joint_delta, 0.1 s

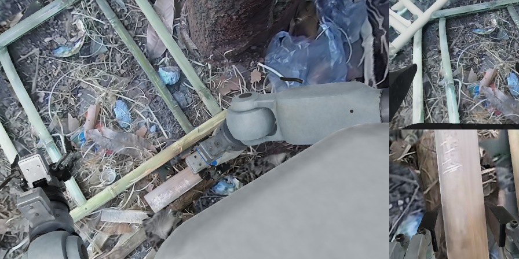R joints -48 52 -39 88 -9 -24 -36, 231 -53 20, -2 40 -92, 100 6 0, 47. L joints 93 -70 -25 -115 -18 27 -5, 416 214 237, 80 -12 -59, -14 -99 0, 101. Camera 102 37 1212, 18 -11 -98, -51 -86 0

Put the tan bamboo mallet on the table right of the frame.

R491456521578524461497454
